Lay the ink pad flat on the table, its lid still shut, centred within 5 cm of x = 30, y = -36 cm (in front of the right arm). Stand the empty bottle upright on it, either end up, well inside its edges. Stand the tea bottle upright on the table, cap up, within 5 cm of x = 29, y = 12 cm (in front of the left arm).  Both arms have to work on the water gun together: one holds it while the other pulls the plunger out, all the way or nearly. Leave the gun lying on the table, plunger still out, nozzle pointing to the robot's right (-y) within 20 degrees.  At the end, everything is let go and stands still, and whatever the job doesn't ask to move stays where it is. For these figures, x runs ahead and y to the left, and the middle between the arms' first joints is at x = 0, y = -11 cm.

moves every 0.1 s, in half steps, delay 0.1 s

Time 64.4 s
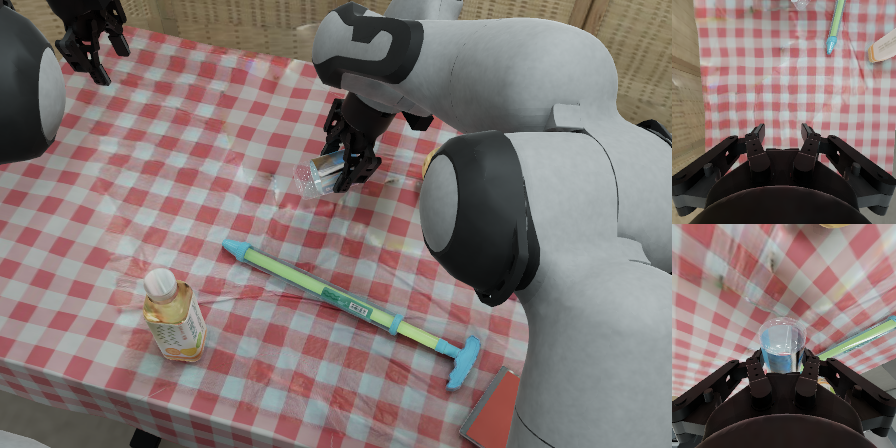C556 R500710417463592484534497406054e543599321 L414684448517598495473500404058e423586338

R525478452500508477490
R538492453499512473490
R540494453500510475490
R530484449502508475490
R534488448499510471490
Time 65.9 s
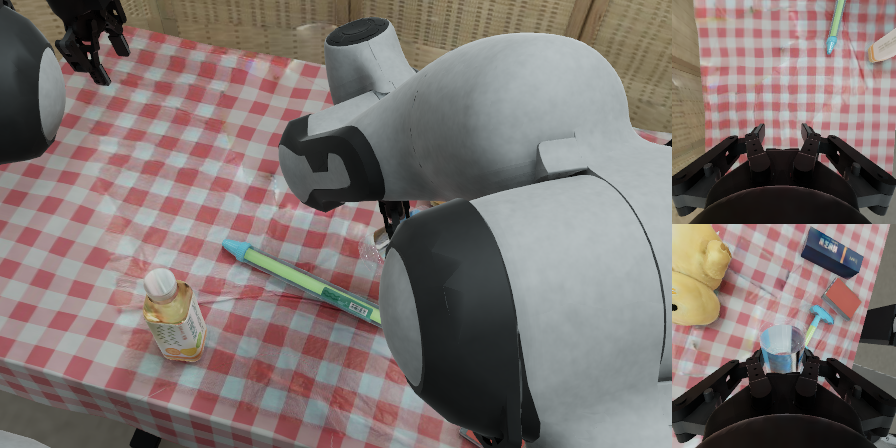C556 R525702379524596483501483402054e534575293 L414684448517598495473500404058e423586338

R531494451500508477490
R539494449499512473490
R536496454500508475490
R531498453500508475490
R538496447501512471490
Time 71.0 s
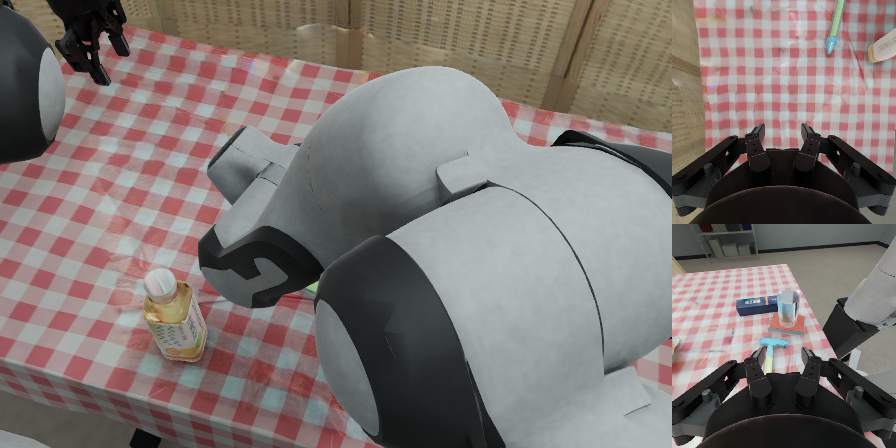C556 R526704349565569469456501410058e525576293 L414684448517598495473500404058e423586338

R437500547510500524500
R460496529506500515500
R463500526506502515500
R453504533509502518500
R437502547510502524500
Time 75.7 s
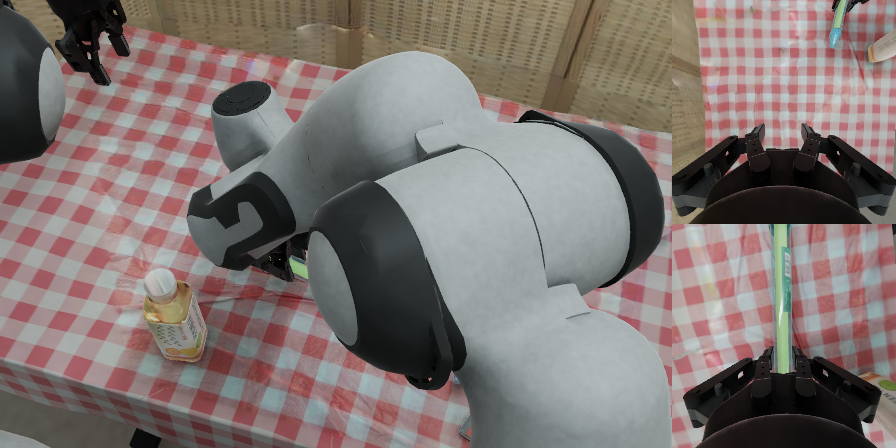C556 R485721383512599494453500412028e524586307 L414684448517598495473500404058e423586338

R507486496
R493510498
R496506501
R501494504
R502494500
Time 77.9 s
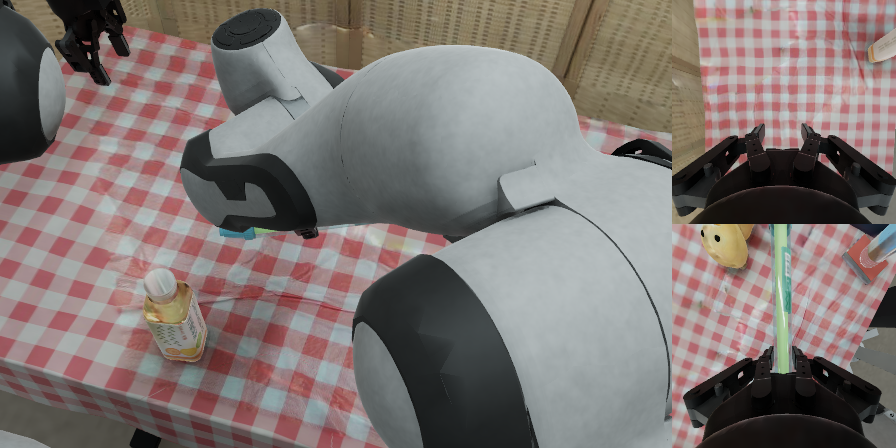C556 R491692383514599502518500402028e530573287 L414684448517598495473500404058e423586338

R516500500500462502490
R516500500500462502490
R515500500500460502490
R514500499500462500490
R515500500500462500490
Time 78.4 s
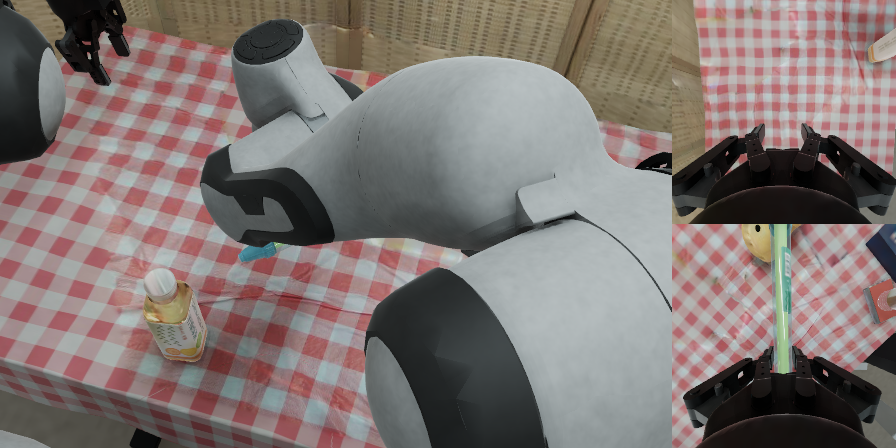C556 R495692383512599507553500415028e531572284 L414684448517598495473500404058e423586338

R516500500500462500490
R519500501500462502490
R517498502500460502490
R516500500500460502490
R516500500500462500490
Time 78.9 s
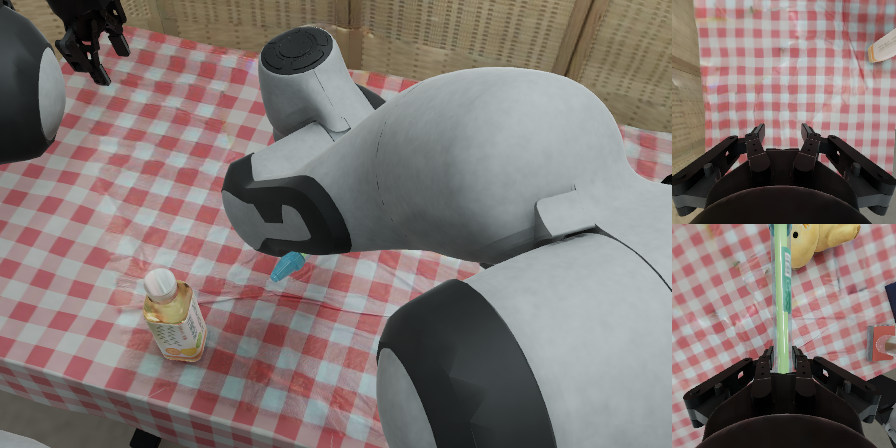C556 R499692383509599511580500439028e533570282 L414684448517598495473500404058e423586338

R516500500500462500490
R517498502499462502490
R516498500499462502490
R518498499500462502490
R516500500500460502490
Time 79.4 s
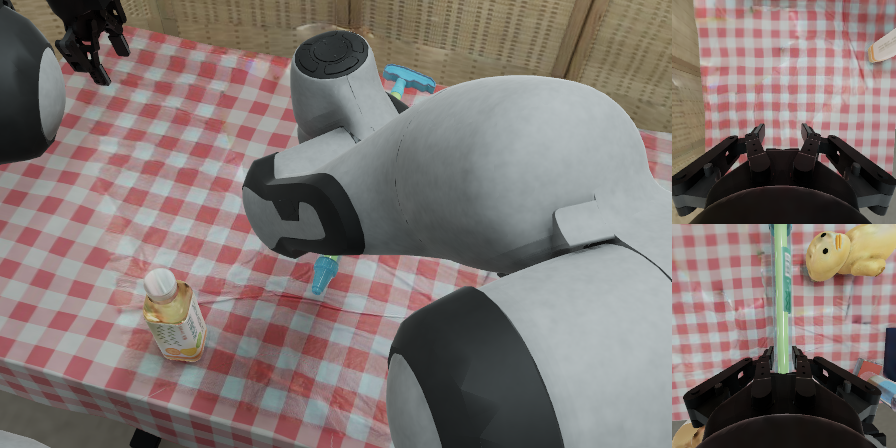C556 R504692383505599513596499471028e534570280 L414684448517598495473500404058e423586338

R516500500500460502490
R517500502500462502490
R517498502500462502490
R516500498500462500490
R516498500500462500490
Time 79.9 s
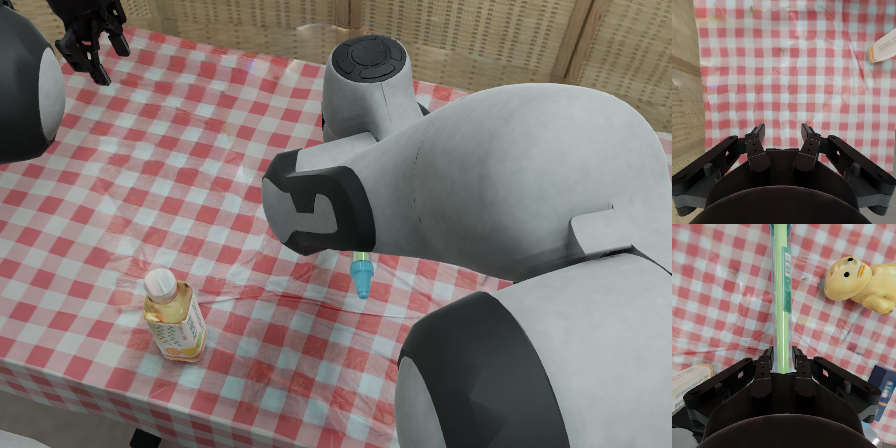C556 R508692383499599514600500508028e535569278 L414684448517598495473500404058e423586338

R516498500500462502490
R516498500499460502490
R517498502500460502490
R513504501500464500490 L521502478
R511508501500468502490 L541506457
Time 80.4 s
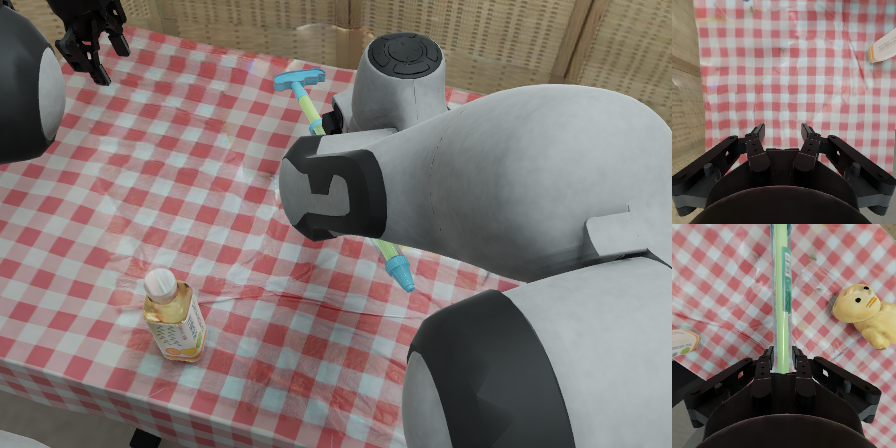C556 R512692383495599513590499543028e536569278 L415684448517598495473499404058e424585337

R508508500499478502490 L544506452
R507520502499480502490 L538510453
R507532504500476500490 L535514452
R507542504500474500490 L548518445
R510550506500474502490 L550518444
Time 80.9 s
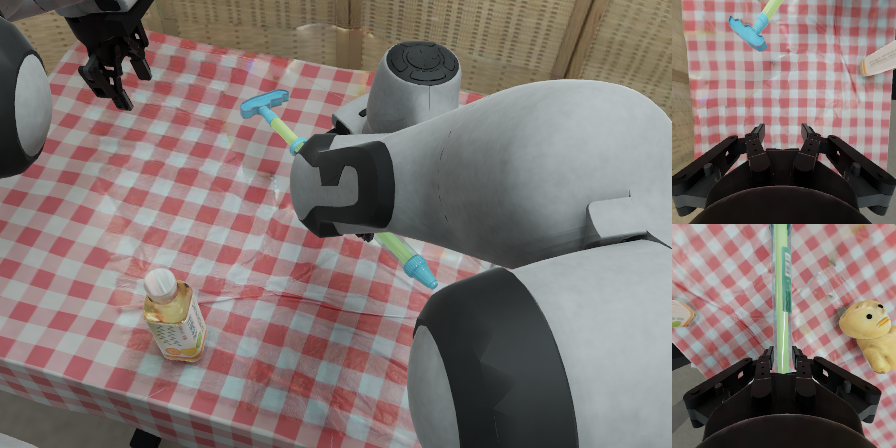C556 R515697383492599511578500563028e537570281 L426687436517598494473499404058e425580329

R509554504500474502490 L544520446
R505560503500474502490 L542522446
R505560503500474502490 L545522448
R505556505502474500490 L545524448
R508554506502474500490 L543526448
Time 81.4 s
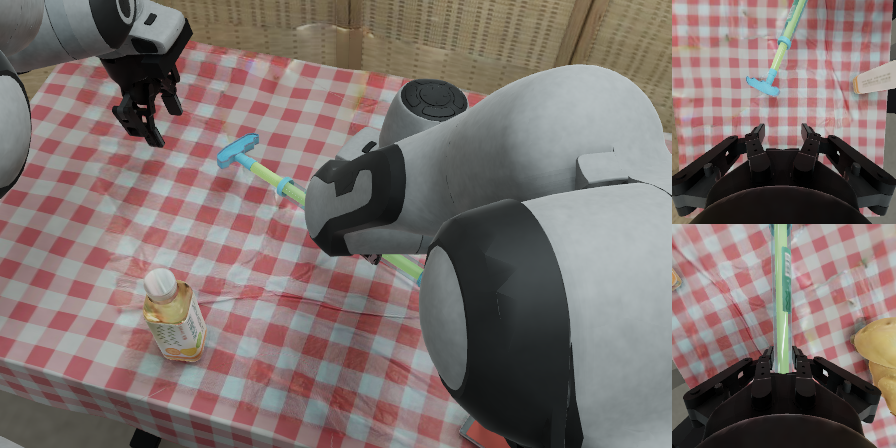C556 R517712383489599508560500580028e539574292 L438692423517598494473499404058e426575321

R505550505500474500490 L543530450
R505546505500474502490 L543532450
R505542505500474502490 L541532450
R503534503500474500490 L542536452
R503526503500476500490 L540540455
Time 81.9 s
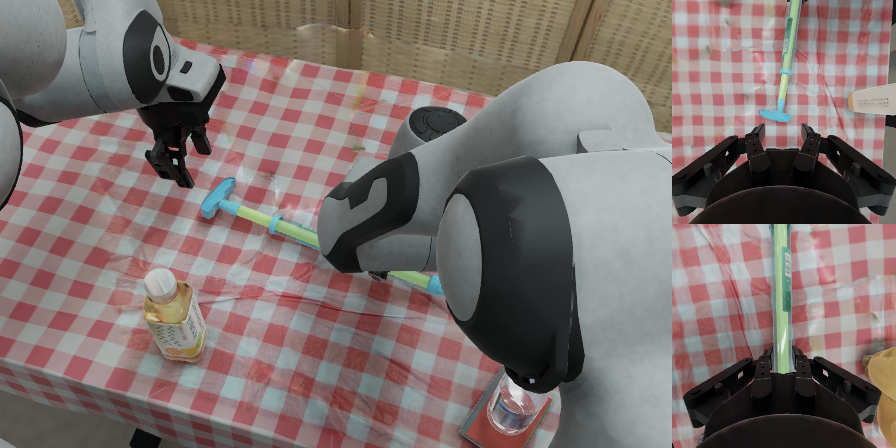C556 R518724383487599505539500592028e542580301 L449701410516598494473499404058e427573316

R501514506500478500490 L535540460
R503510503500486502490 L521526476
R500508502 L513524486
R499504502 L508528490
R499504502 L511534487
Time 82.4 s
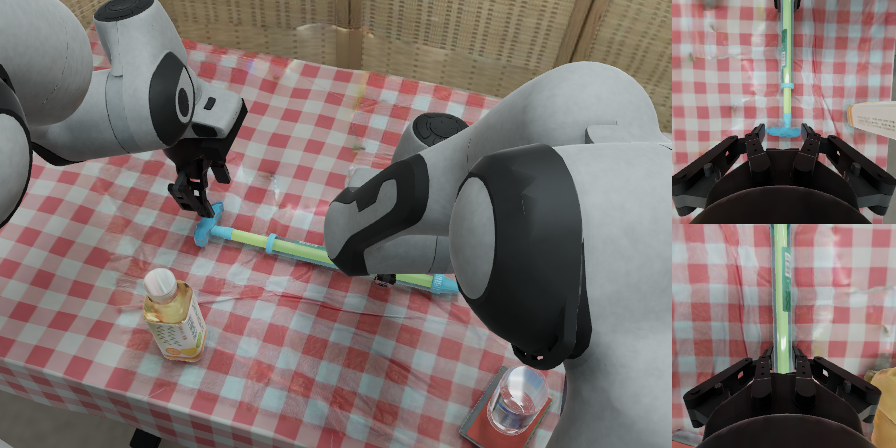C556 R519727383487599504527500596028e545582304 L455708403517598495474499404058e429573316

R499504502 L510528491
R499504502 L507518494
R499504502 L505514495
R500504502 L505516495
R500504502 L505514495
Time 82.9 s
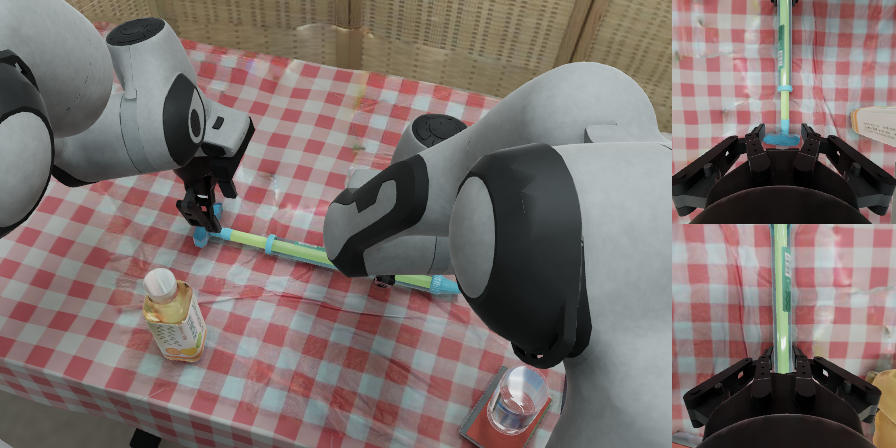C556 R519727383486599504527500596028e545582305 L457714401516598495474499404058e431575319

R501504504 L505514495
R501504504 L503512495
R501504504 L503508497
R499502502 L501504498
hold
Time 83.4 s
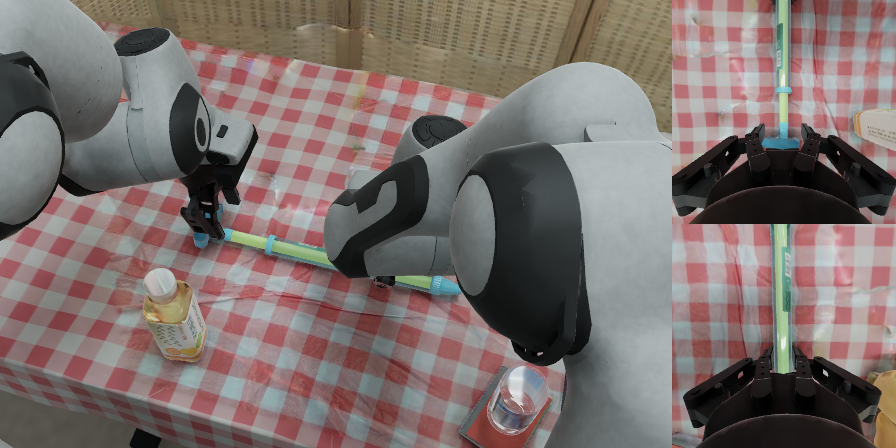C556 R519728383486599504527500596028e545582305 L458717400516598495474499404058e433576320

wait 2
L502520500
L504540501
L504552501
L503548505
L503532503
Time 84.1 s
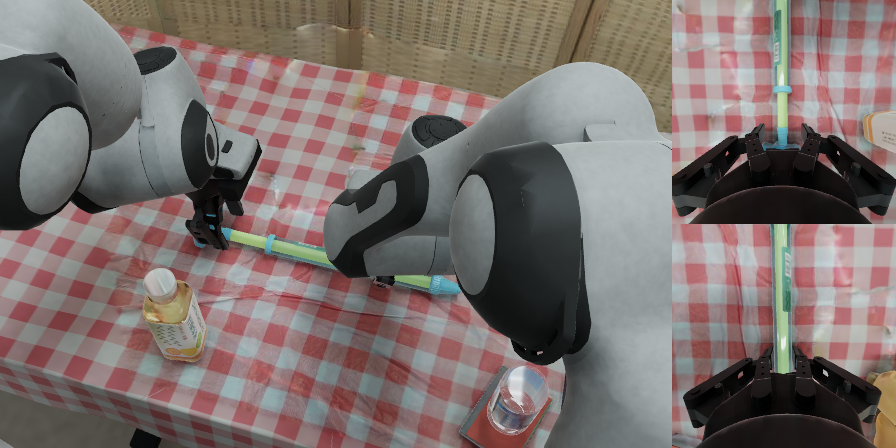C556 R518728383486599504527500596028e545583305 L458724400516599495473499404058e435578325

L501526504
L500514502502500500460
L500506502502500500460
L500498502500500500460
L500498500500500500460
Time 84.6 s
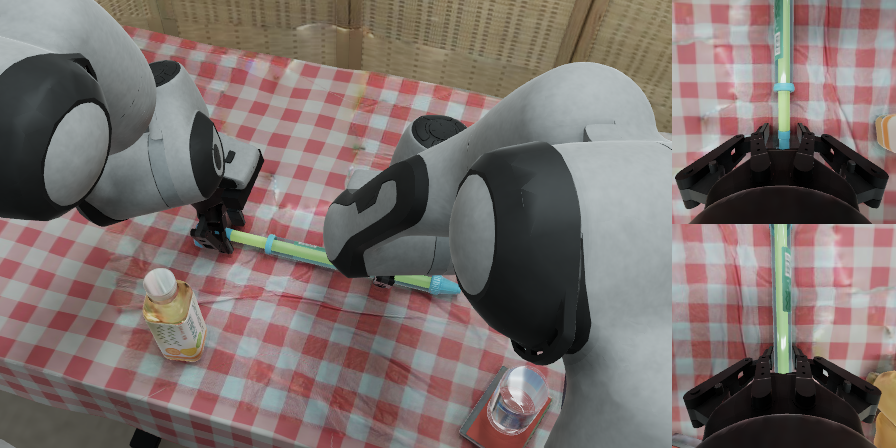C556 R518728383486599504527500596028e545583305 L459729400516599496474500404041e437581328

L500498500500500500463
L500500498500500500472
L475500506500500500481
L448498513500500500483
L425498521500500500483
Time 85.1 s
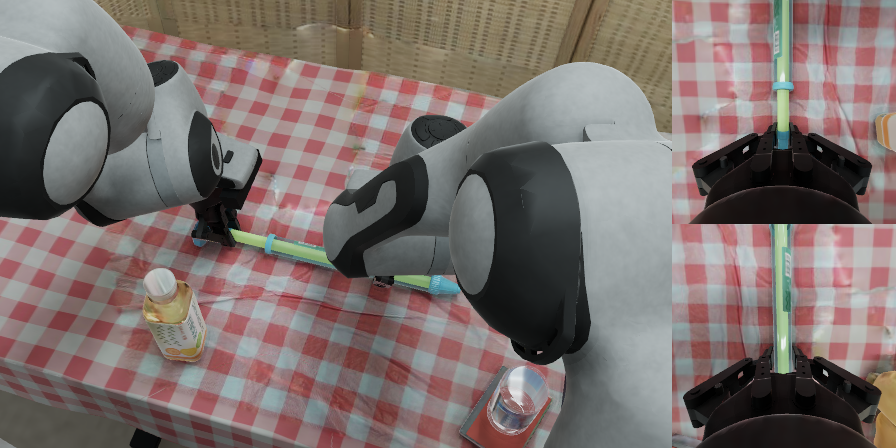C556 R518728384486599504527500596028e545583305 L456729401517599496474500404017e436581328

L423498521500500500483
L435498520
R503500497 L435500520
L429500520
L429498520
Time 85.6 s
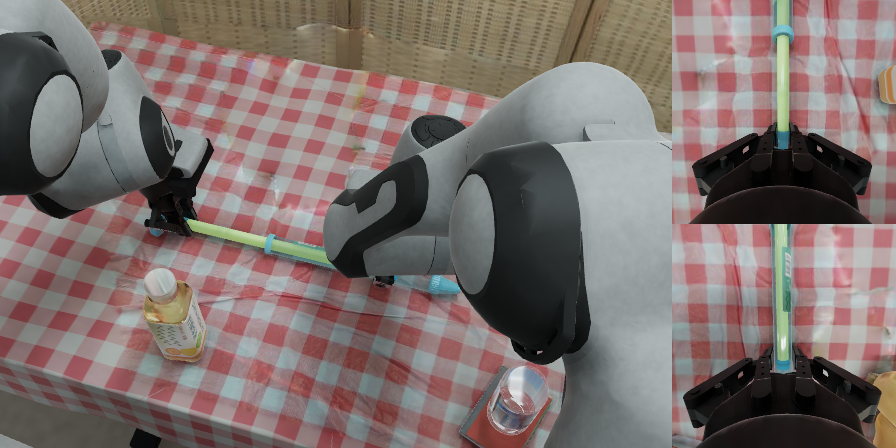C556 R518728384486599504527500596028e545583305 L438729405517599496474500403017e430581331

L429498522
L431498521
L431500521
L429500520
L431500521
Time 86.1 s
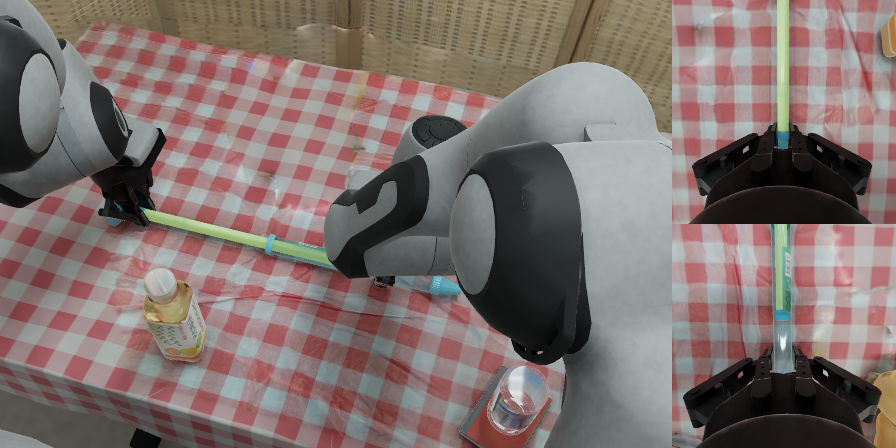C556 R519728383486599504527500596028e545583305 L421729410517599496474500404017e424583334

L431500521
L433498521
L440498517
L450500515
L462500512
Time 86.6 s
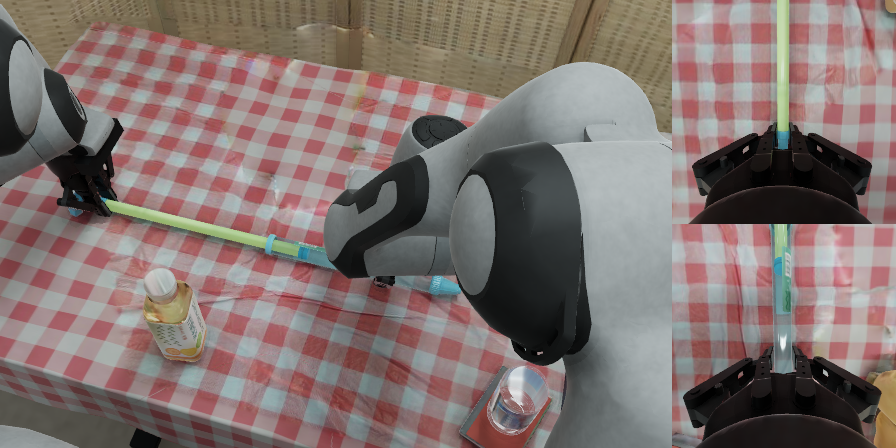C556 R519728383486599504527500596028e545583305 L405729415517599496474501404017e419585338

L473500509
L477500508
L477500508
L477500508
L481500507
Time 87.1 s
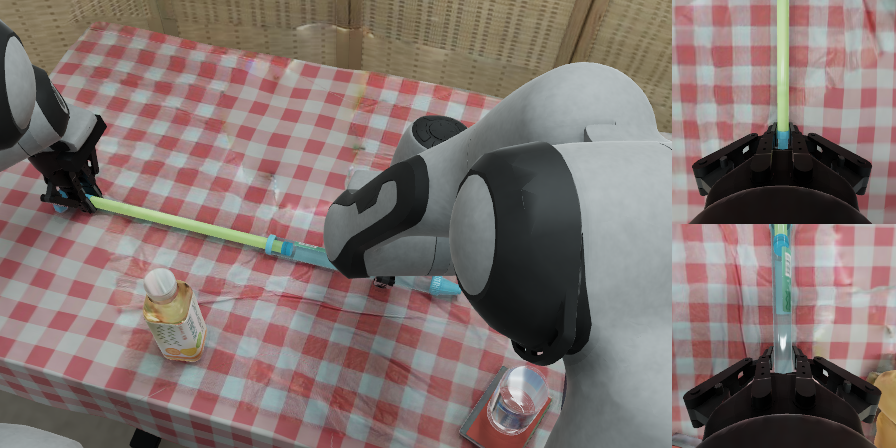C556 R519728383486599504527500596028e545583305 L399729416517598496474500404017e417587339

L483498504
L483498504
L481500505
L487500505
L493500504
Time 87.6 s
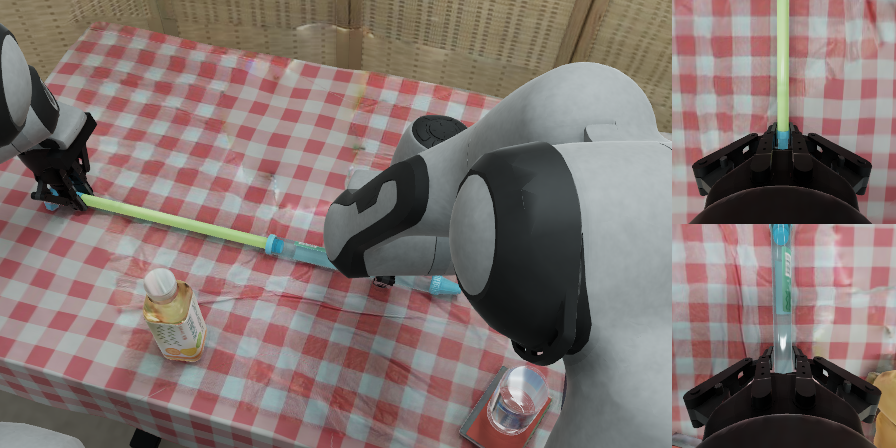C556 R519728383486599504527500596028e545583305 L395729417517598496474501404017e416587340

hold
hold
hold
hold
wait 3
R500500502500498498530 L500500500500500500540
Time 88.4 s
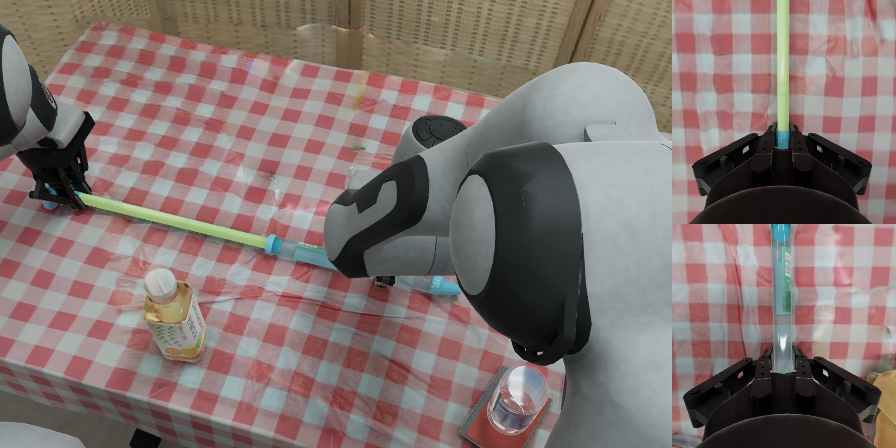C556 R519728383486599504527500596028e545583305 L394729418517599496474500404017e416588340

R500498502500500498530 L500498500500500500540
R502498501500500500530 L500498500500500500540
R500496500500500500521 L502498500500500500531
R500478500500500500512 L503478497500500498523
R498458499 L503460497500500498515
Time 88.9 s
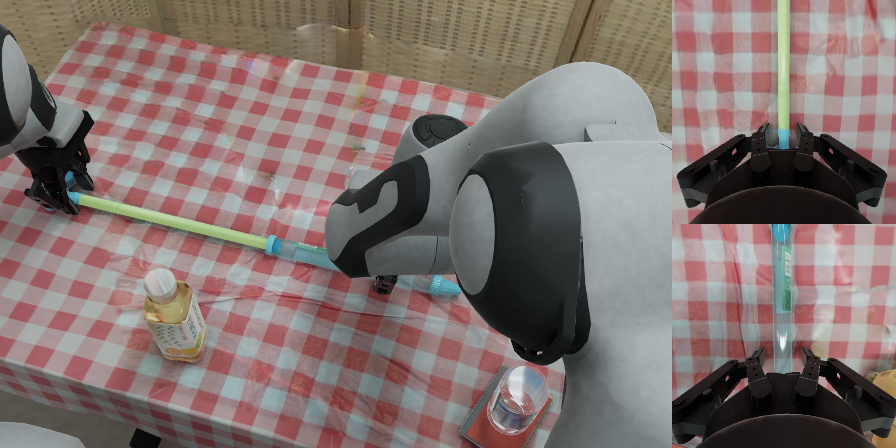C556 R519728383487599504526500596057e545582304 L394728418516599496474500404047e416587339

R498430499 L503430497500500500507
R499418496 L505420495
R497414497 L507414494
R497412497 L504414493
R498448499 L500450494
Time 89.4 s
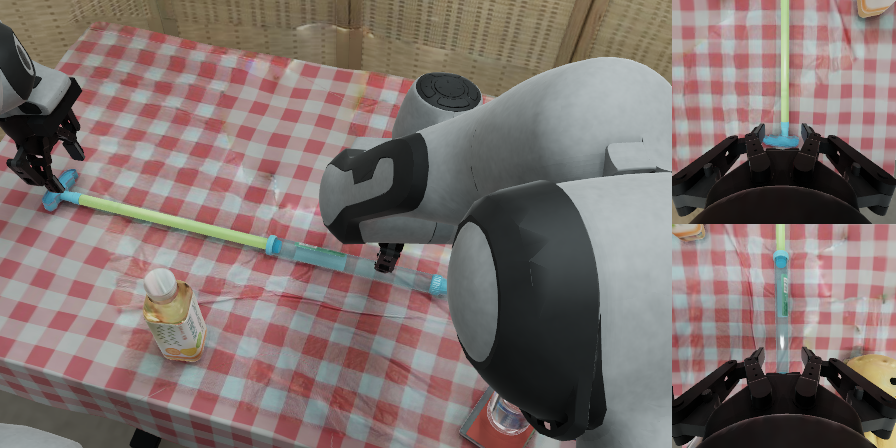C556 R519710384487599504527499596058e542575293 L394710418516599496474501403058e416580331

R500484498 L503486495
R500510500 L505510497
R499506502 L506506500
R499496502 L504496501
R498496500 L502496500
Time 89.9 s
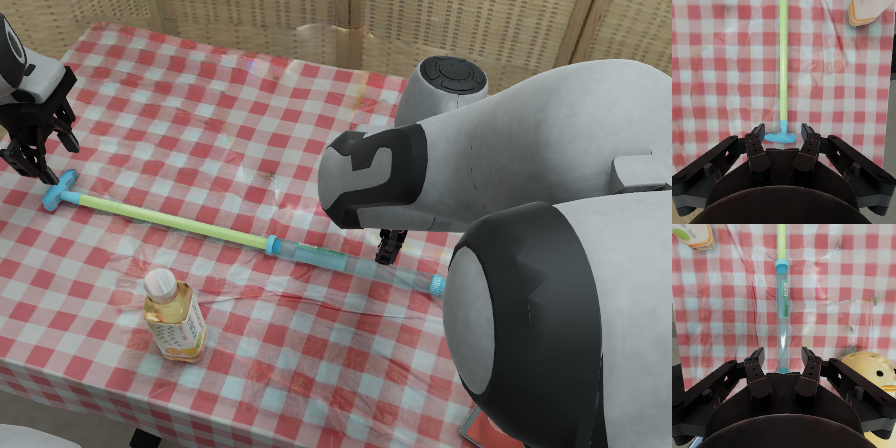C556 R519706383487599504527500596058e541573289 L394707418516599496474500404058e416578328

L501496498
L503496497
L503496497
L503496497
L503496497
L503496497
L502498500
L502500500
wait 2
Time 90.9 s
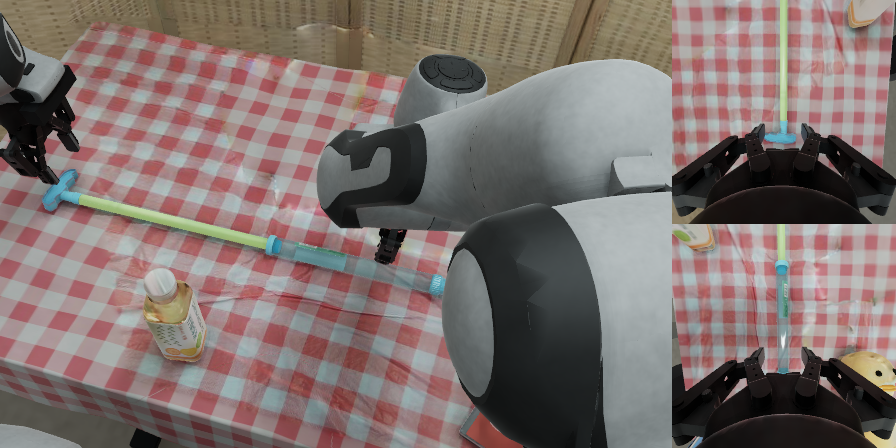C556 R519705383487599504527500596058e541573289 L394706418516599496474500403058e416578327

hold
hold
hold
hold
hold
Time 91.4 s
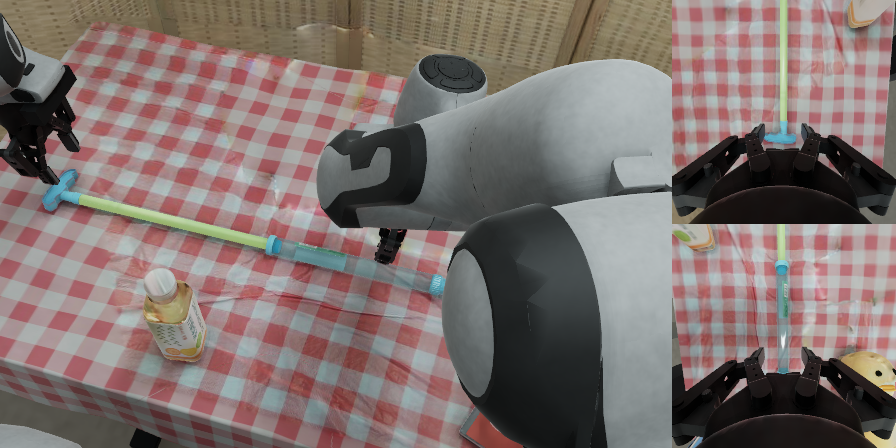C556 R519705383487599504527500596058e541573289 L395706418516599496474500403058e416578327

hold
hold
hold
hold
hold
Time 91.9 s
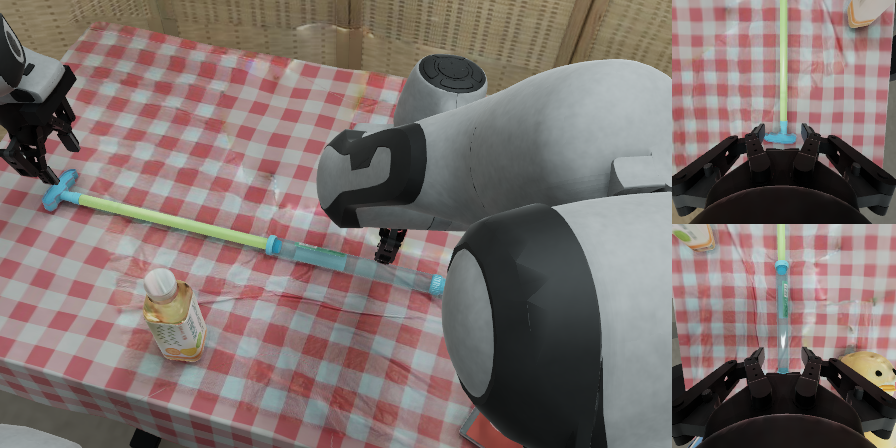C556 R519705383487599504527500596058e541573289 L395706418516599496474500404058e416578327

done
